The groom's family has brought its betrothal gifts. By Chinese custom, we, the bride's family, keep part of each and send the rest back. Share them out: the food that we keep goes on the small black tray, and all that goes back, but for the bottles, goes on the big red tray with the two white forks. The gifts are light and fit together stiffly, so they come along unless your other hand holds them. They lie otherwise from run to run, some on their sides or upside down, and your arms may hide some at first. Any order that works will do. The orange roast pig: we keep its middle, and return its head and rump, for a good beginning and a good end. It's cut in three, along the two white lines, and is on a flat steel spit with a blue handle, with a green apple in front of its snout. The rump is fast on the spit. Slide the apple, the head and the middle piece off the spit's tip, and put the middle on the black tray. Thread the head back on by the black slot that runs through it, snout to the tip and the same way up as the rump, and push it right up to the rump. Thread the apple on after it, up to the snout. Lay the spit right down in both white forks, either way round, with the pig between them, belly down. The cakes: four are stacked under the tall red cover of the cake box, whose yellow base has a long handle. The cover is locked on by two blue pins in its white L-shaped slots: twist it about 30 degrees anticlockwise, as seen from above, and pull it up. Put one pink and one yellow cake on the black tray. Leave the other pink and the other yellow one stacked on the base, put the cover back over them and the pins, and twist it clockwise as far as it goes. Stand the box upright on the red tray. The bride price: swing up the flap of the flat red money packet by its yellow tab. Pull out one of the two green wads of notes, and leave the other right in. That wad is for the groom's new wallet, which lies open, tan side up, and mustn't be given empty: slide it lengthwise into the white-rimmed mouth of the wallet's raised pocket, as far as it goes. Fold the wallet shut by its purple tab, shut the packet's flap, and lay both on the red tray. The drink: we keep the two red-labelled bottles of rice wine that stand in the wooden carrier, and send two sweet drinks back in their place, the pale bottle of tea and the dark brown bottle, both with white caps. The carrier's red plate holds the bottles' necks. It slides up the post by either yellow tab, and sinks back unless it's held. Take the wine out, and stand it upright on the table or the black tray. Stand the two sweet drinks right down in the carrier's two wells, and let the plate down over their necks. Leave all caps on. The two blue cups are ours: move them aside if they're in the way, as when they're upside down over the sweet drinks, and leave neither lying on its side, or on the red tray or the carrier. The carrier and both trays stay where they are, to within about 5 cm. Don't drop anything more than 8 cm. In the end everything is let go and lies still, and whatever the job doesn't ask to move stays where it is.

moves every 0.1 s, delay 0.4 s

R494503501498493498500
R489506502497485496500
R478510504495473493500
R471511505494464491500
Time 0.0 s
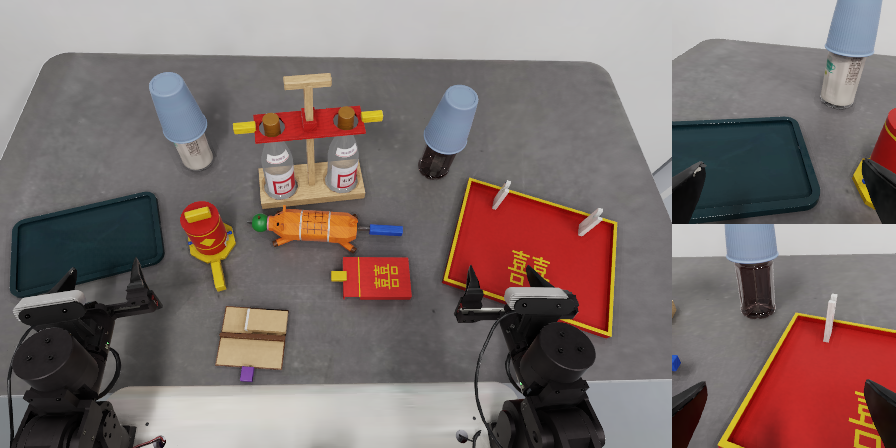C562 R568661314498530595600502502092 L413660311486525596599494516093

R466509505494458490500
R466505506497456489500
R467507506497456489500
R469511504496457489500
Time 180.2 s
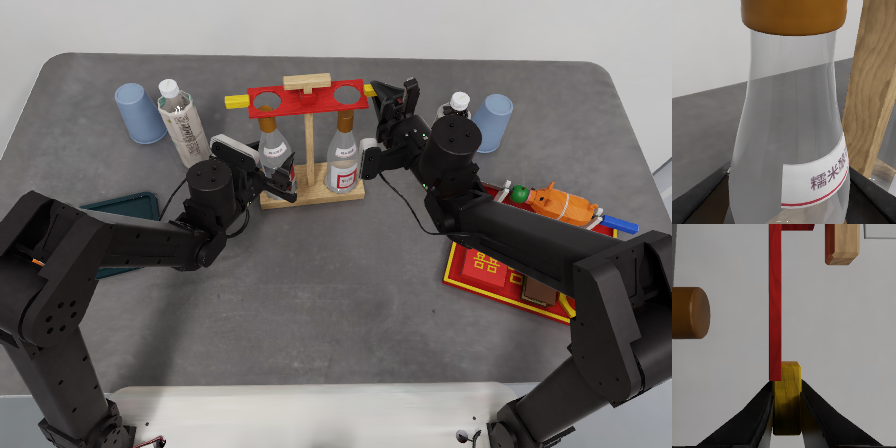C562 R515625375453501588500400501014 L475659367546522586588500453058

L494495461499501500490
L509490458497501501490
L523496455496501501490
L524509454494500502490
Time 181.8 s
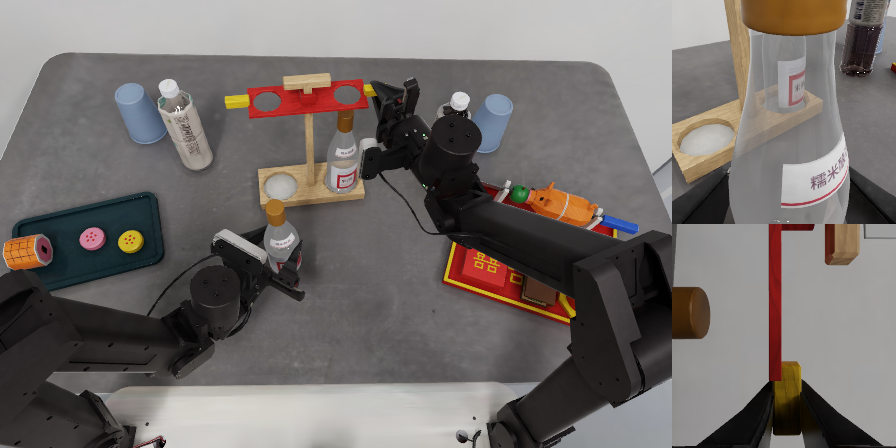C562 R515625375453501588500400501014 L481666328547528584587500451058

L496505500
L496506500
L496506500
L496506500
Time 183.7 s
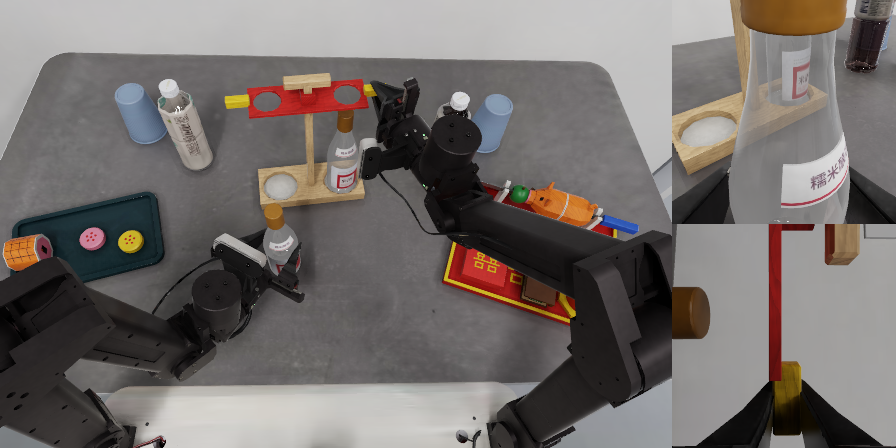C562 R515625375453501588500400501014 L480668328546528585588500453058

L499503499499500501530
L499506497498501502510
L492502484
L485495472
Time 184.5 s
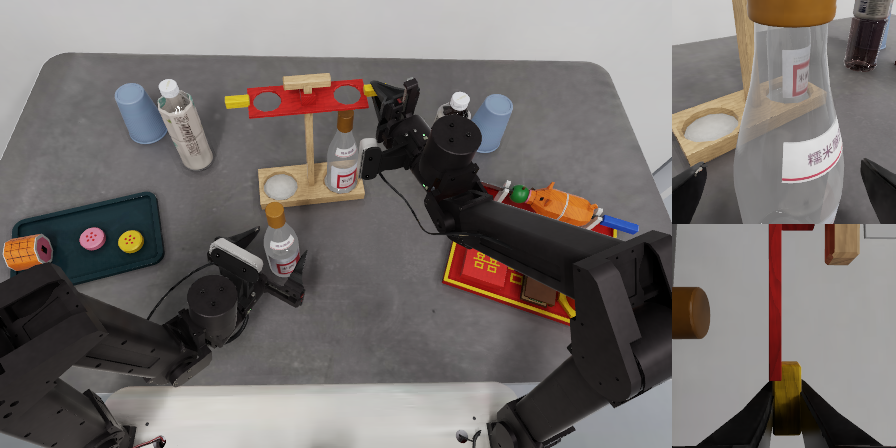C562 R515625375453501588500400501014 L478667323546527584588500452091

L449484531501507501500
L454489534500510501500
L459488541502510501500
L461487545503510500500
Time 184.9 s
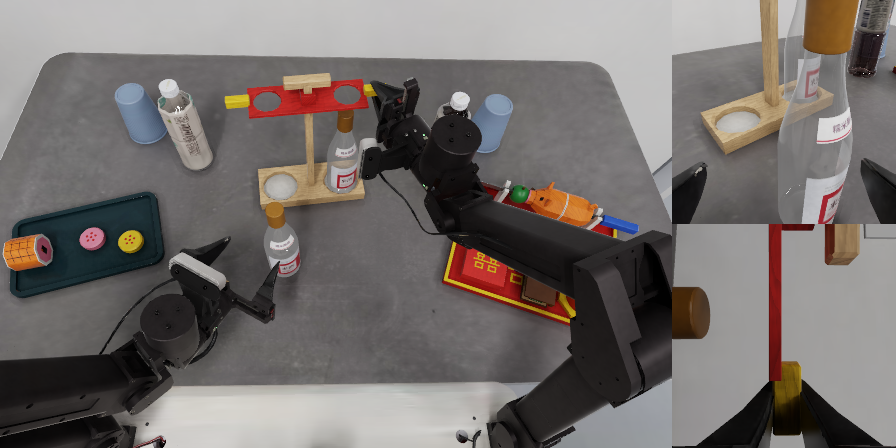C562 R515625375453501588500400501014 L462659322545524586589499454091

L464490550503510500500
L465491552504509499500
L468495554503508499500
L470497556503508499500
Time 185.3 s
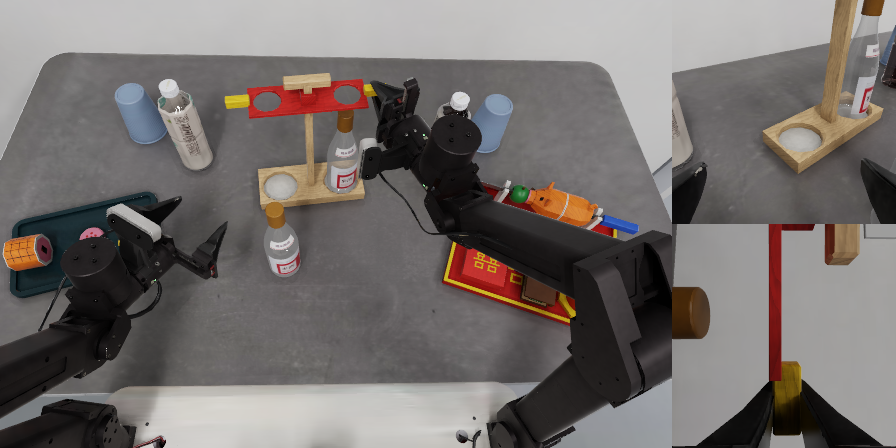C562 R515625375453501588500400501014 L444655338550524583586498448091

L476499551502507499500
L480502545501505499500
L488504532500503500500
L491504521
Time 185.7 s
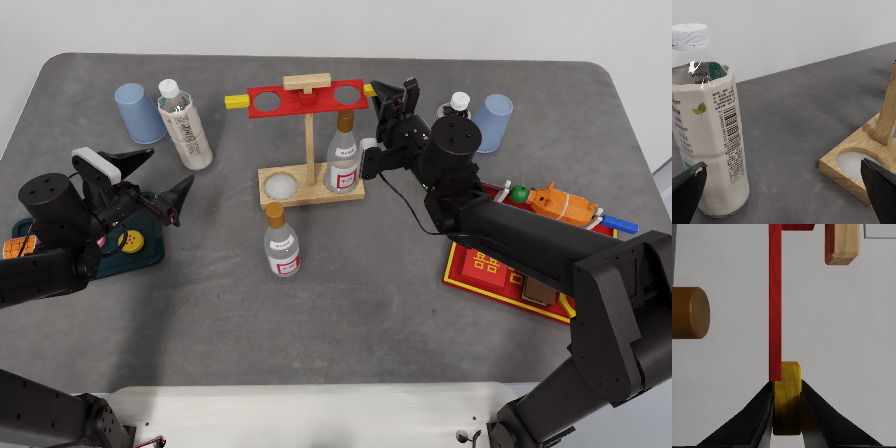C562 R515625375453501588500400501014 L430652360557519580581499442091

L497503509
L499503502
L501503500
L501502500
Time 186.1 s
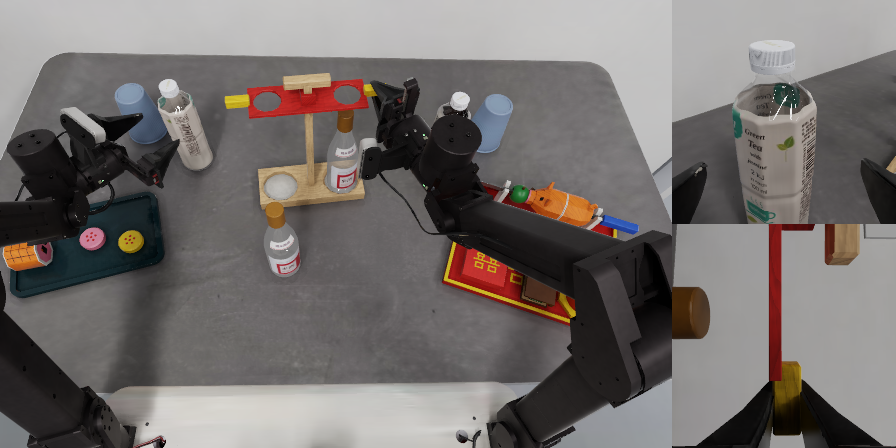C562 R515625375453501588500400501014 L423652374560518578580500439091

L500502499
L501502499
hold
hold
hold
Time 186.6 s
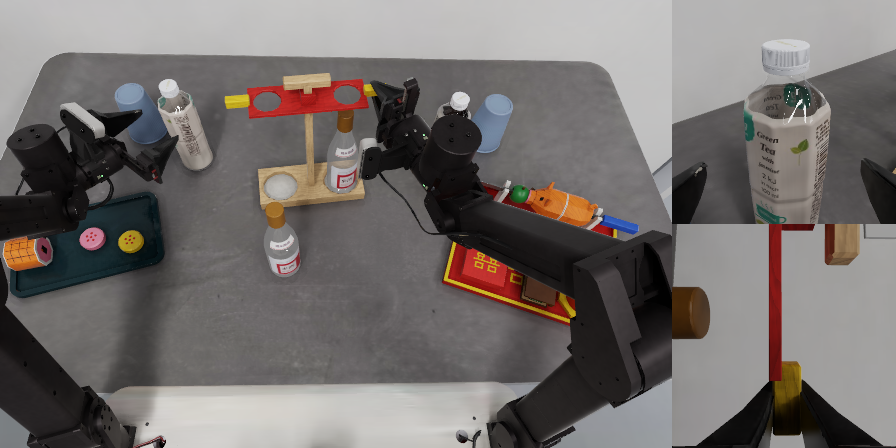C562 R515625375453501588500400501014 L423653375560518578579500439091

hold
hold
L505502507
L511503514
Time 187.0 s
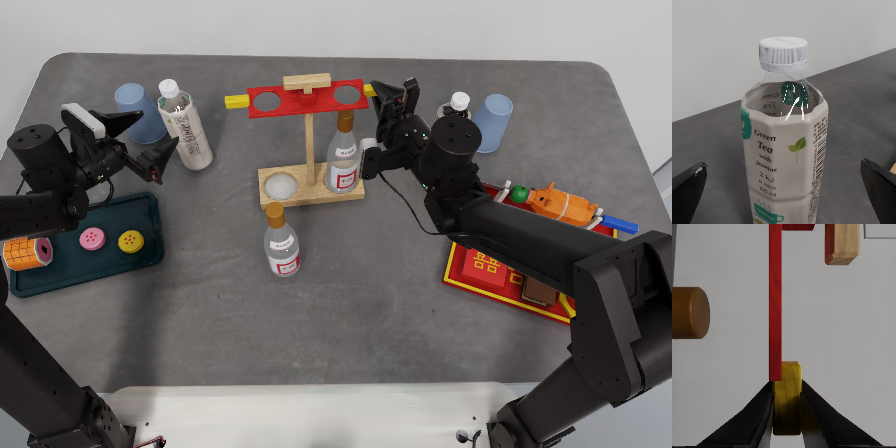C562 R515625375453501588500400501014 L423653375560519577579500439091

L515504518
L515503519
L514503520
L514503520
L510503514
L506502509
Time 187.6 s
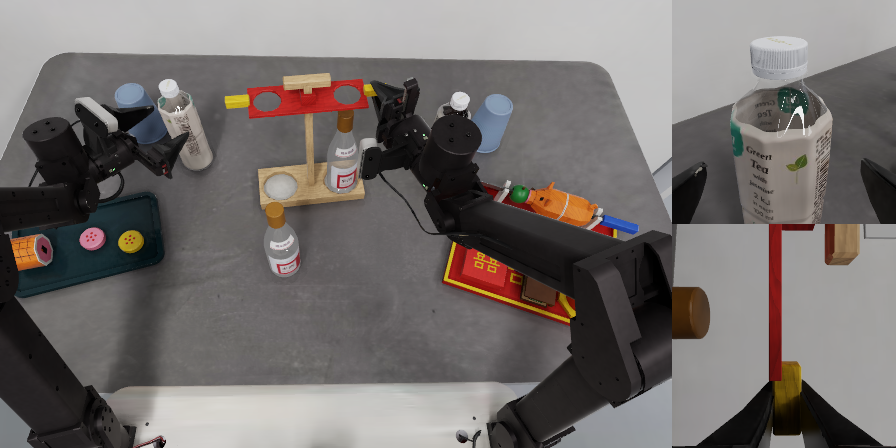C562 R515625375453501588500400501014 L428655380562519577578500437091

L501501505499499499460
L500500503499499499460
L500501501499499499460
L501501500499500499460
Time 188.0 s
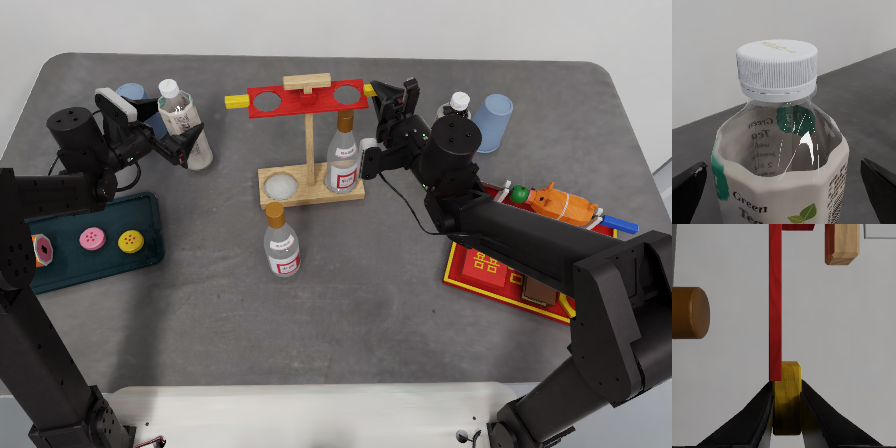C562 R515625375453501588500400501014 L432656386561519577578500438091

L501501500500500500460
L501501500500500500460
L501501500500500500460
L501494499
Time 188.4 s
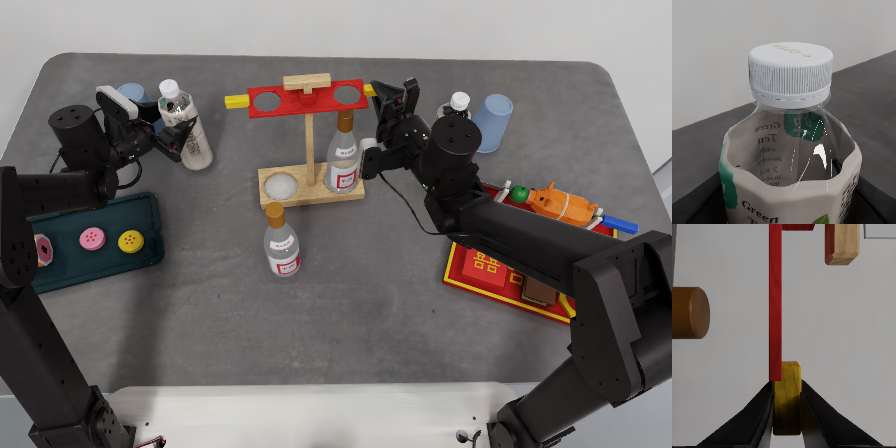C562 R515625375453501588500400501014 L432656387561519577579500438054

L501488499
L507483482
L512478467
L519473457503501500490
L522470456506500500490
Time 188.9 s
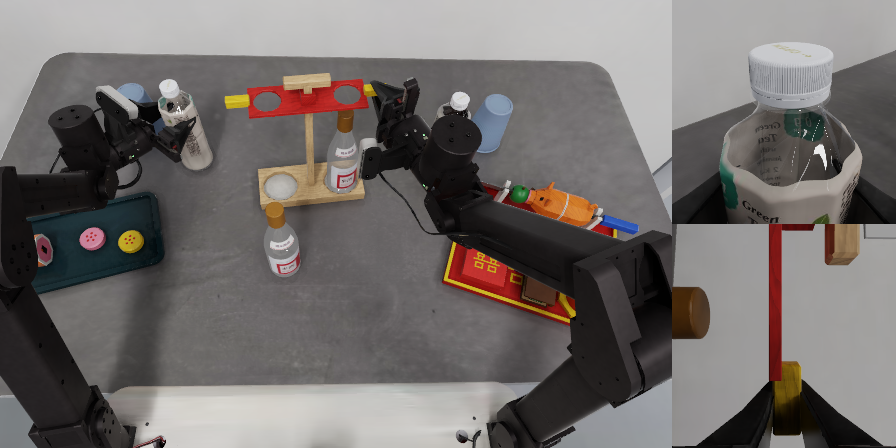C562 R515625375453501588500400501014 L432656386561520577579499438054

L525471456507500500490
L529472458507500500490
L534475464508500500490
L538478469508499500490
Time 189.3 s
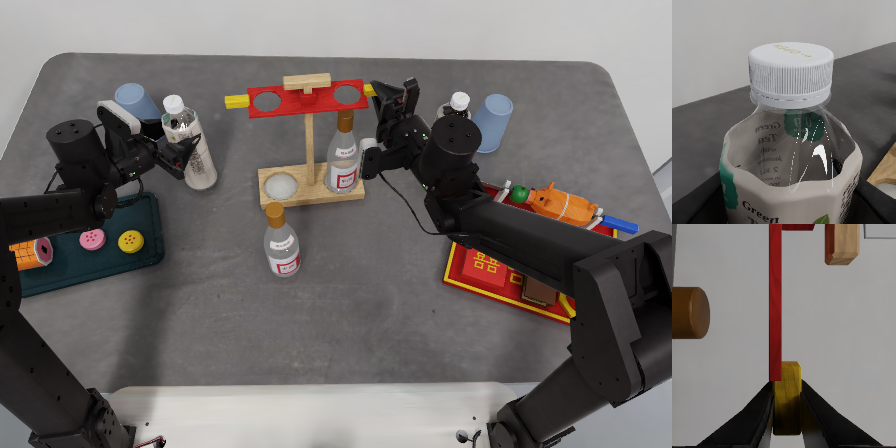C562 R515625375453501588500400501014 L438652371561523576579495438054

L538484480507499499490
L535486489507498499490
L524486499508498499490
L515485503508498498490
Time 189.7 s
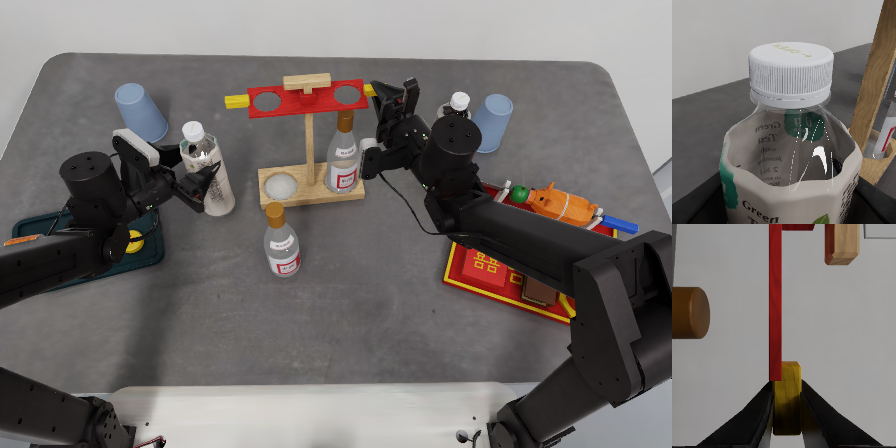C562 R515625375453501588500400501014 L452650355562524575578496437054

L505484506508498498490
L501482505508498498490
L499481504507499498490
L500481504507499498490
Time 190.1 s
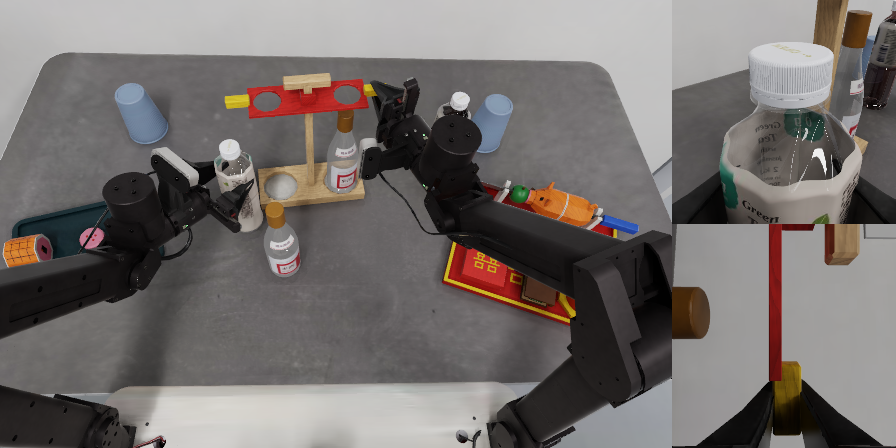C562 R515625375453501588500400501014 L463652351562524575578497437054

L500482503507499498490
L500482503507499499490
L500484503506500499490
L500489502504500499490
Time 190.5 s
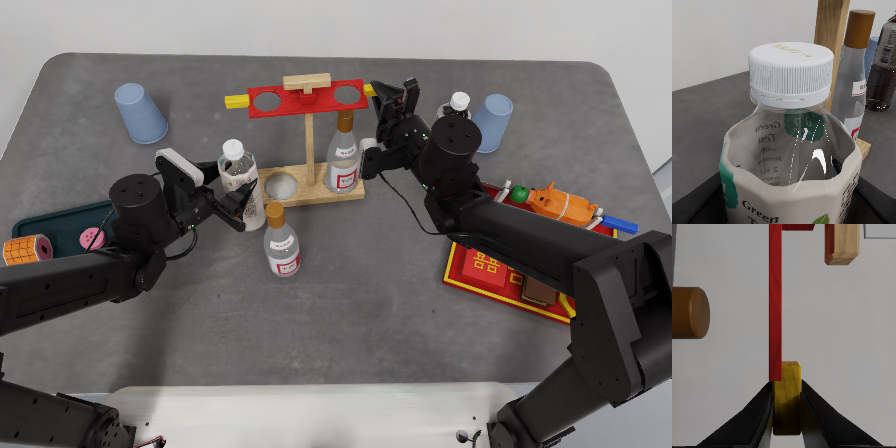C562 R515625375453501588500400501014 L463652351561523576578497438054

L500494501
L500496501
L500498501
hold
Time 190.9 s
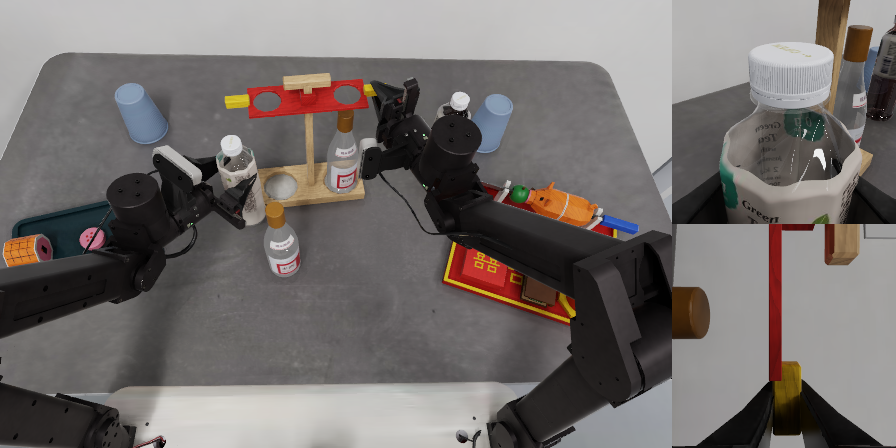C562 R515625375453501588500400501014 L464648352561519577579499438054

hold
hold
hold
L506500508
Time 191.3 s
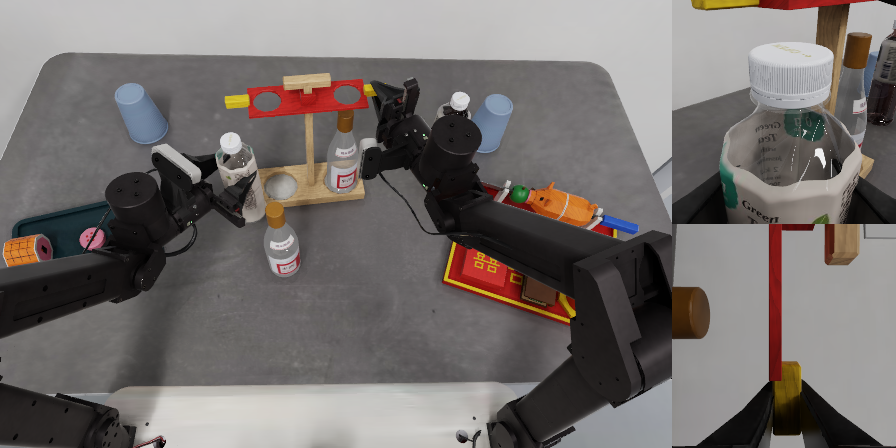C562 R515625375453501588500400501014 L463647352561518577579499438054

L512500516
L518501523
L520503525
L520504526
L520505526
L516506521
L513506516
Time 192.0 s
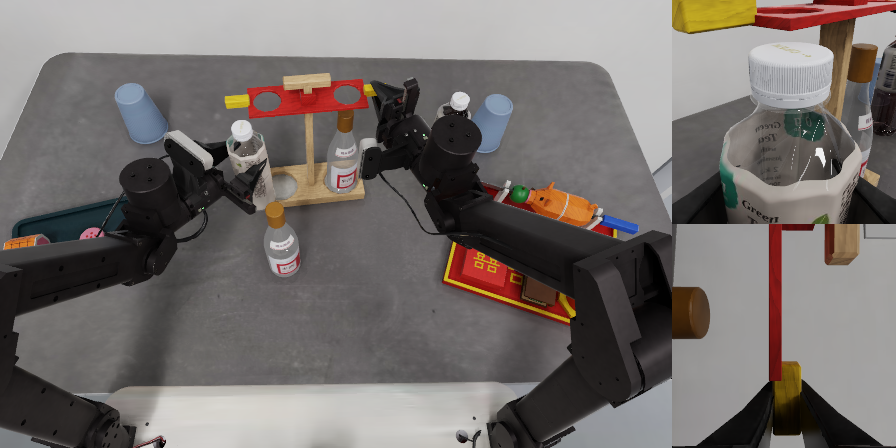C562 R515625375453501588500400501014 L470646360562516577578501437054

L507506509
L502506504
L499512501
L499519501
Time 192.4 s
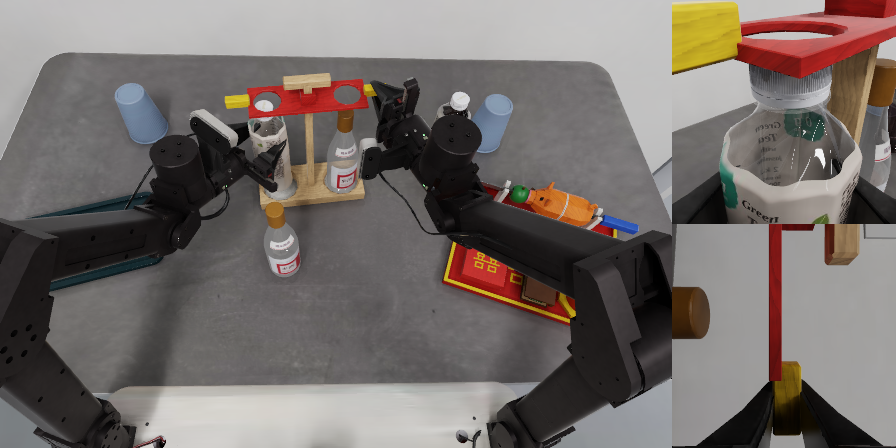C562 R515625375453501588500400501014 L476646368562516577578501437054

L499522501
L499522500
L499517499500499500490
L498513499
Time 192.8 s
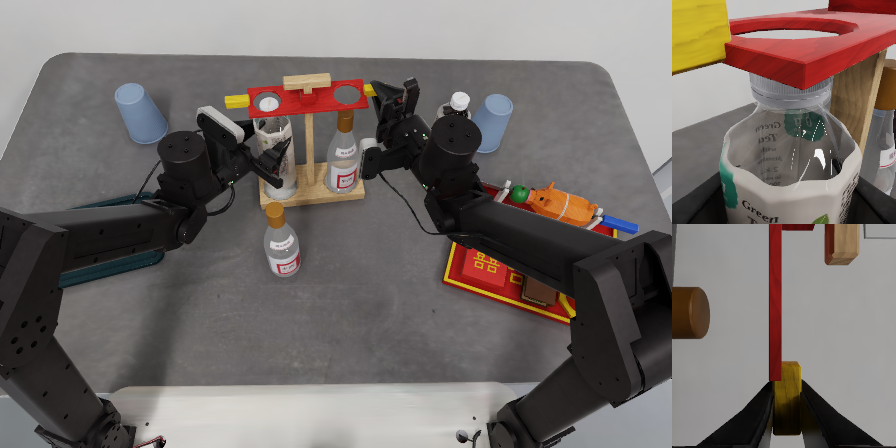C562 R515625375453501588500400501014 L477648369562517577578500437054

L498508499
L499506500
L499506500
L499506500
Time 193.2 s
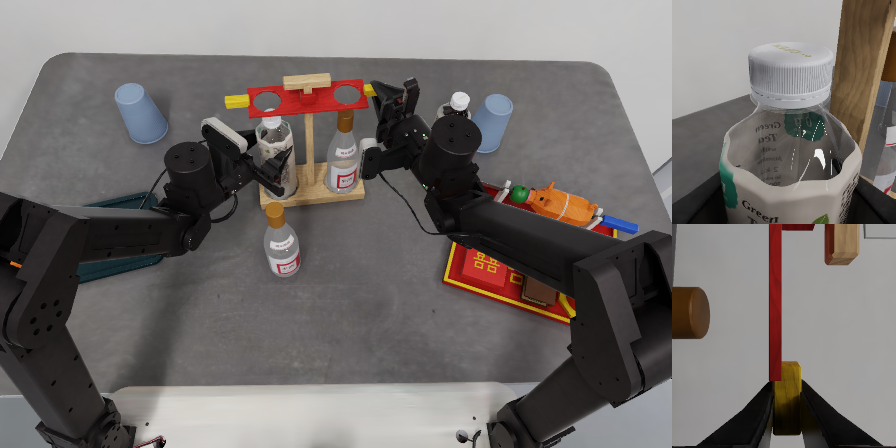C562 R515625375453501588500400501014 L477653369562517577578500437054

L499506500
L499506500
L499506500
L499505499
L499503499
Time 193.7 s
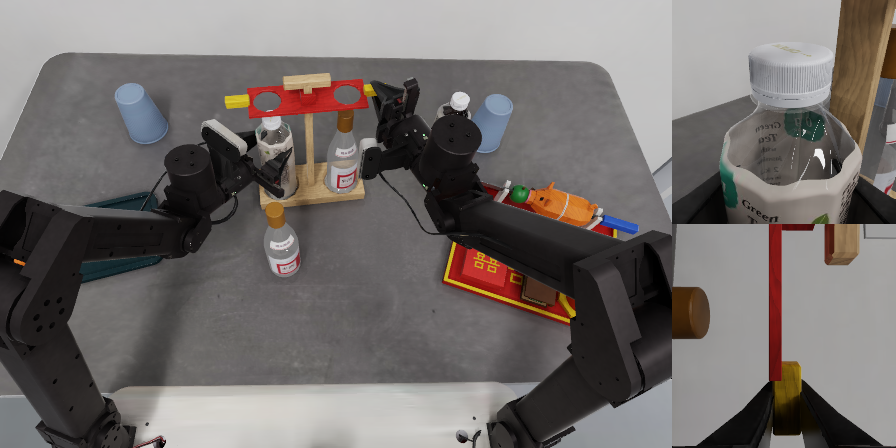C562 R515625375453501588500400501014 L477653369562516577578500437054

L500502499
L500502499
L500503499
L500502499
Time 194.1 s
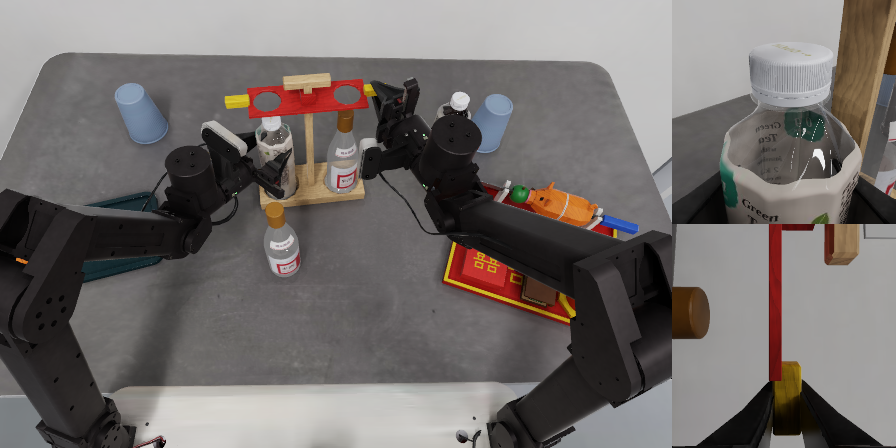C562 R515625375453501588500400501014 L477654369561516577578500438054

L500502499
L500502499
L500502500
L500502500
L500502500
L500502499500500500528
L500502499500500500528
L499502499500500500524
L499502499500500500505
R500510500 L491502489
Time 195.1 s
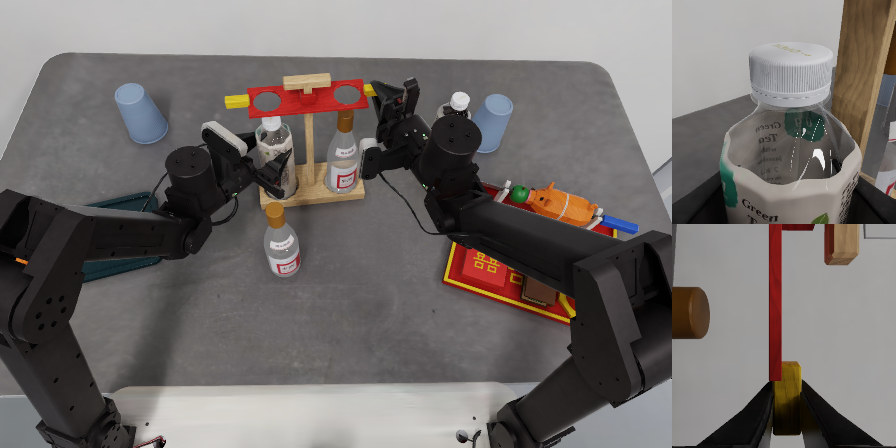C562 R515625375453500588500400501014 L477654369561516578579500438057

R500521500 L484502480
R500528500 L479501476
R500528500 L480501476
R500523500 L480501475
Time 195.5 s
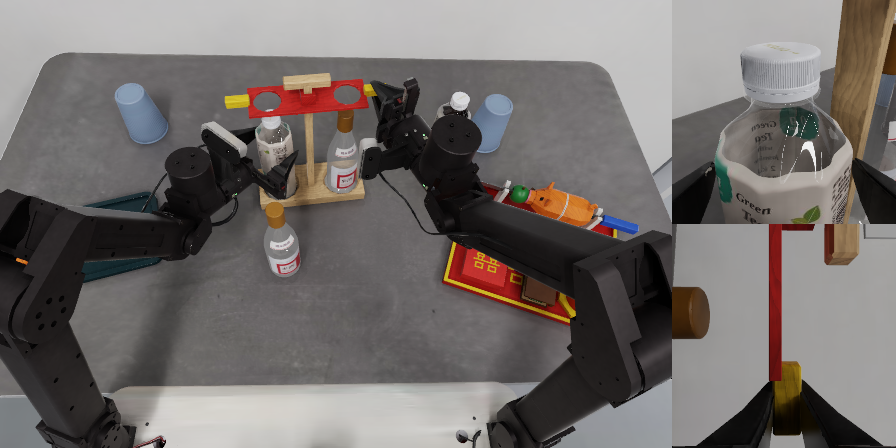C562 R515625375453500588500400500014 L476654367561516578579500438081

R500519500 L480501475
R500517500 L488500484
R500517500 L496500494
R500512499
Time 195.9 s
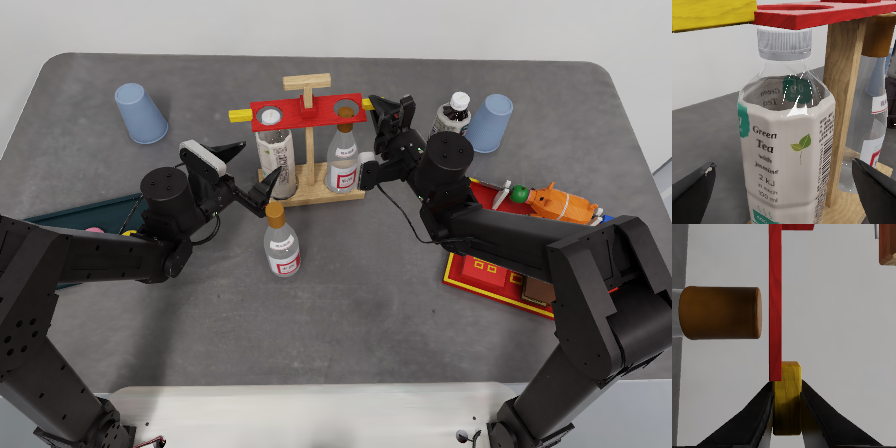C562 R515635375453500588500400500014 L468655358560516578579500439081

R500506499
R500503499500500500527 L500497499496499494495
R500504499500500500527 L500494499492498487495
R500505499499500499521 L499488499487495475483
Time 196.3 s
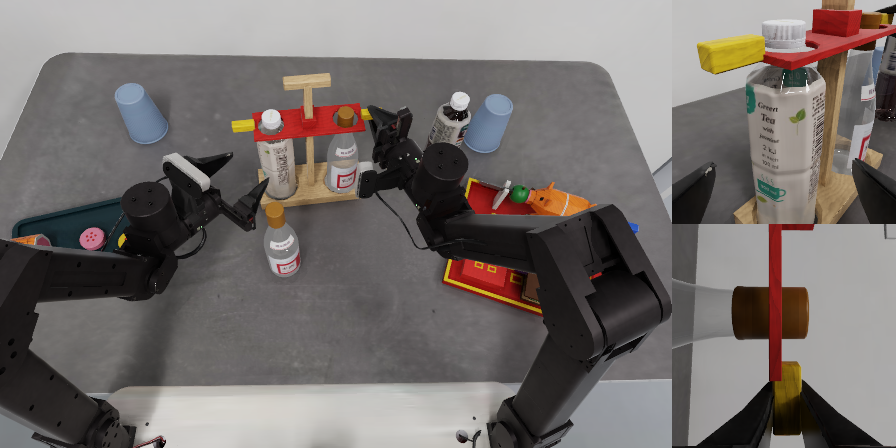C562 R515640375453500588500400500014 L465654354561515578579500439081

R501508499 L499484500483493467486
R507508486497500499500 L498480501481491462479
R514506473 L498480502481490461485
R514504470494500509509 L497481502480490460482
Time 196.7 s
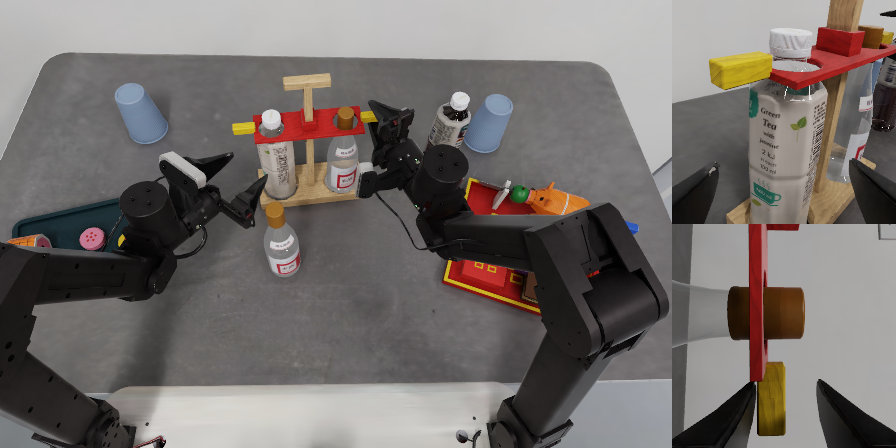C562 R515638375453498588501400498040 L465652354561513578579484441071

R511503473490501517509 L496481502480490460489
R506509477483502526517 L494481503480490460494
R503513479479503532513 L493483504480490460500
R501517482476503535519 L491488507479491461500
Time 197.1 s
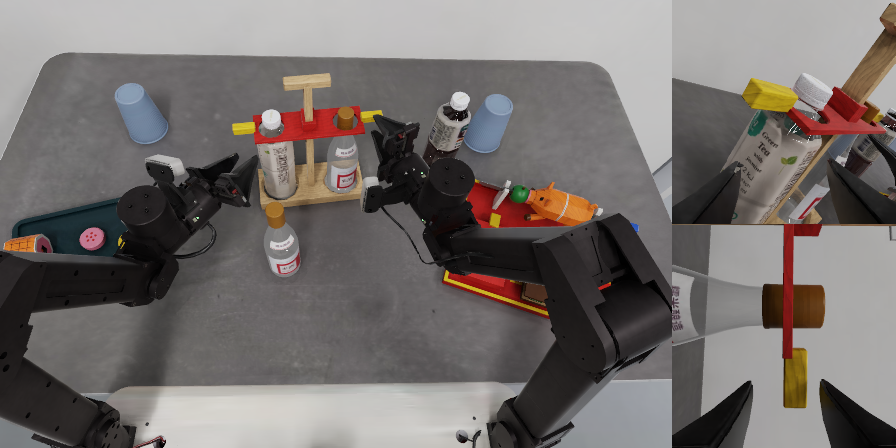C562 R519642367453502588502400503043 L465645354555504583567438459046

R499520484475503536513 L490492509480491461500
R496522488475503536515 L491502508484492469500
R493523492475503536509 L494510505487494477500
R490523498476503535505 L496511503493497487500
